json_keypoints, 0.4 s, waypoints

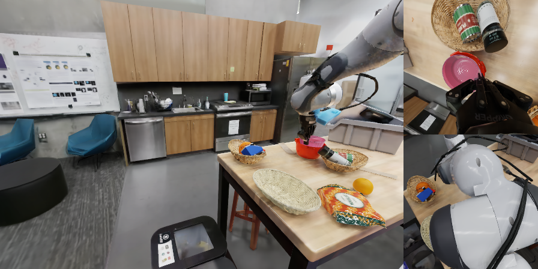R 520 -338 94, 0 -23 -97, -10 97 -23, 3. Camera 63 500 414, 85 -42 -33, -45 -89 -1
{"arm": {"points": [519.9, -310.3, 211.2, 520.7, -348.9, 97.0, 518.4, -326.3, 91.7]}}

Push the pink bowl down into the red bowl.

{"arm": {"points": [524.1, -313.3, 190.5, 526.2, -351.1, 76.2, 524.4, -331.6, 71.5]}}
